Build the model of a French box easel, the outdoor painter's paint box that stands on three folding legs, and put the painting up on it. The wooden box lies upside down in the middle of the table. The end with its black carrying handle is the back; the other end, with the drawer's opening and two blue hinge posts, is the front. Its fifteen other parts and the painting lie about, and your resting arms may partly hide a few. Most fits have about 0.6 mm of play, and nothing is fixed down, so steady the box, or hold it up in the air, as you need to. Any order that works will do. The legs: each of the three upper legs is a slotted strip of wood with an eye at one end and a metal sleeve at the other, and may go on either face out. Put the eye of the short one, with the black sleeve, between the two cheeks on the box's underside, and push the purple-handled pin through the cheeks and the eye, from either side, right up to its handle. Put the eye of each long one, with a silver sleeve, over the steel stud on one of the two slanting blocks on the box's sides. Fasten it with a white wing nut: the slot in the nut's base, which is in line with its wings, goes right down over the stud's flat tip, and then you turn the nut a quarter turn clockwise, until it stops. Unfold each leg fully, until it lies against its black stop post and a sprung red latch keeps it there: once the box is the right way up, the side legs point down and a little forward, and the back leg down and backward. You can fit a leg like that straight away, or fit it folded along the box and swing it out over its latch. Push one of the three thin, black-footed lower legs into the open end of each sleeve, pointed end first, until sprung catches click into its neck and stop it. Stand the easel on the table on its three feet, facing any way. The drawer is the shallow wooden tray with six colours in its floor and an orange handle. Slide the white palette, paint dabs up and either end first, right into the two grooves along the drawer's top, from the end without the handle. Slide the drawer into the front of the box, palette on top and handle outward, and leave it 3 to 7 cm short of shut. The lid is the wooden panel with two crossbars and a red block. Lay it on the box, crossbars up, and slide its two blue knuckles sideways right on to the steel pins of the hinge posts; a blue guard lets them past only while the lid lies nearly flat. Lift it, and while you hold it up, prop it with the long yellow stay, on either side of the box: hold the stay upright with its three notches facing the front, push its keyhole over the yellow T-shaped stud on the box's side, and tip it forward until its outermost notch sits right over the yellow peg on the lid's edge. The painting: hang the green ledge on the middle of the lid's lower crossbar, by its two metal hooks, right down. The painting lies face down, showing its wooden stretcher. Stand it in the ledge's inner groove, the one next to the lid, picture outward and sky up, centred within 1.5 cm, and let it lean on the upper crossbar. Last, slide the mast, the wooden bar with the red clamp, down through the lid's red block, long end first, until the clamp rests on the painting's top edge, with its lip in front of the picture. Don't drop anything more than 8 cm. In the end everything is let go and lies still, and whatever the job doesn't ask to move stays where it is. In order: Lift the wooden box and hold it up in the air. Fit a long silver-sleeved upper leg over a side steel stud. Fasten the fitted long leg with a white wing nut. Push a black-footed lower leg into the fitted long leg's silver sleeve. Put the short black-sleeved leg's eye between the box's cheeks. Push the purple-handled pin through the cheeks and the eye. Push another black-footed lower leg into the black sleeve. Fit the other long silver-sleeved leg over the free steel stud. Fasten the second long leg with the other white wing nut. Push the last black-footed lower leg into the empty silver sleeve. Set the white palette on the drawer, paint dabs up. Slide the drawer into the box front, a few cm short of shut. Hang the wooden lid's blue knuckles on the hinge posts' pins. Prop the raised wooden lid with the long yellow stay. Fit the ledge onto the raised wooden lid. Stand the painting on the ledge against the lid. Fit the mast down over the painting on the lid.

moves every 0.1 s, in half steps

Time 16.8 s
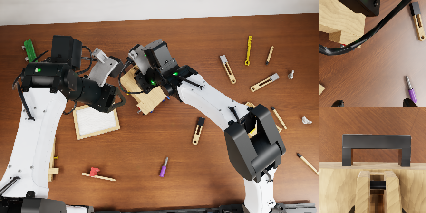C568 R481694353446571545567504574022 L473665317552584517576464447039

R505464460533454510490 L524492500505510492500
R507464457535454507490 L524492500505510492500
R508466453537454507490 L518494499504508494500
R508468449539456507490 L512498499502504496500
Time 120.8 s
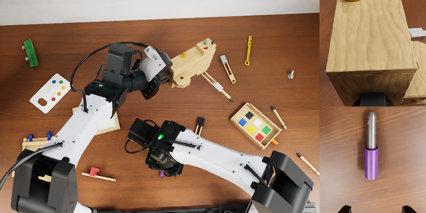C568 R504705278498600490595499468034 L506676341573553544551500414014

R498500504
hold
hold
hold
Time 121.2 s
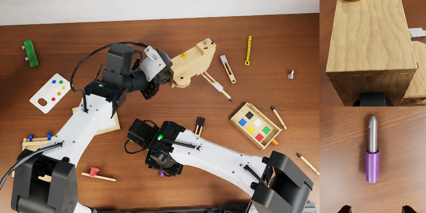C568 R504705279498600492595499468034 L506676341573553544551500414014

hold
R496528498
R494550496
R503550492
R509548489496500494500
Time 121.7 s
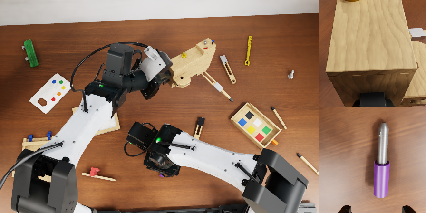C568 R502712279496600493595501468034 L506676341573553544551500414014

R503540492
R505542492
R507538489
R507530491
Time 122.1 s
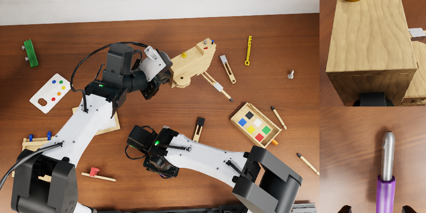C568 R502717279496600493595501468034 L506676341573553544551500414014

R507524491
R508522493
R508520493
R508520493
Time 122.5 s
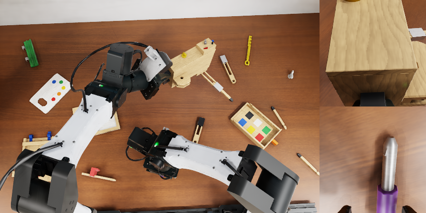C568 R502720279496600493595501468034 L506676341573553544551500414014

R508522493
R508520493
R510514493
R508508493
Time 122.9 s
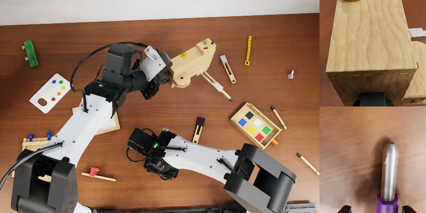C568 R502722279497600493595501468034 L506676341573553544551500414014

R508506493
R506506494
R506506494
R504504496
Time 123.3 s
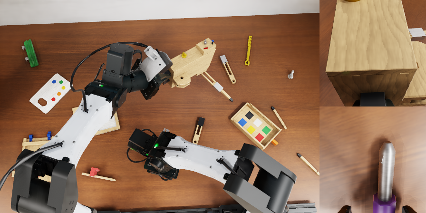C568 R502722278497600492595500468034 L506676341573553544551500414014

R504504498
hold
hold
hold
hold
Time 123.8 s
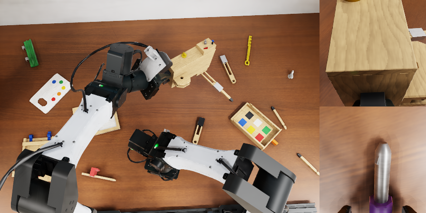C568 R503723278498600492595500468034 L506676341573553544551500414014

R500500500500500500466
R500500500500500500466
R500500500500500500489
R500500500500500500489
R500500500500500500489
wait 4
R502476498
R504452498
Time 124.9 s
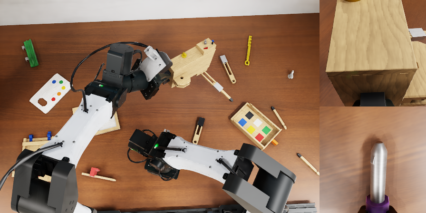C568 R504723277500600491595497468012 L506676341573553544551500414014

R521436516500516502490
R525422544505532510490
R532426558509544513490
R542442557509550511490
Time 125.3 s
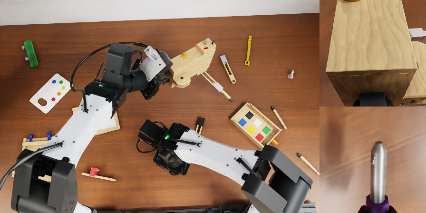C568 R511715282499600491589497455012 L506676341573553544551500414014

R553458544505550508490
R567472533502550502490
R570478527502550502490
R568480523502550504490
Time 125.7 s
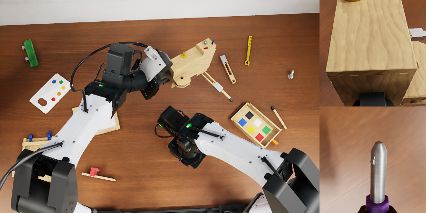C568 R522712287496600493574498433012 L506676341573553544551500414014

R568482521504552504490
R566486519504552504490
R565488515504552504490
R565490513504552504490
